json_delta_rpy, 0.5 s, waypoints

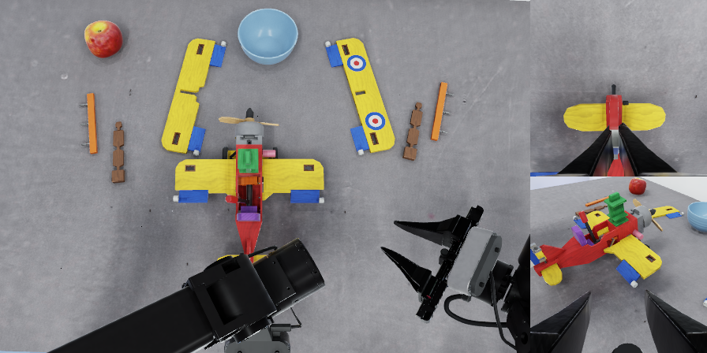R 261 -196 165, 50 78 -37, 84 -54 0, 42. L 204 18 106, 20 2 -98, -1 100 2, 6. Camera 145 -8 766, 32 0 -95, 1 -100 0

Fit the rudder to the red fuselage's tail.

{"right": {"position": {"x": -1.0, "y": 0.0, "z": -0.7}}, "left": {"position": {"x": 2.0, "y": 0.0, "z": -6.0}, "rotation": {"roll": -0.1, "pitch": 0.1, "yaw": 0.0}, "grip": 0.00}}
